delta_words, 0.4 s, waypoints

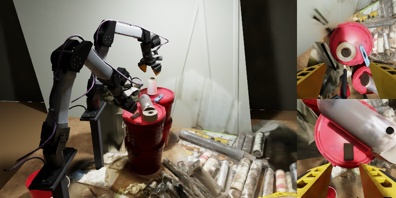R -99 515 1069, 34 85 41, 74 3 -67, 55. L 14 410 1386, 19 97 18, 71 -1 -70, 93. Camera 562, 0 39 92, 100 0 0

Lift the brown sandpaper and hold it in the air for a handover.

R right 14 down 19 away 14 tipaway 1 tipright 1 close 1 L right 0 tipaway 0
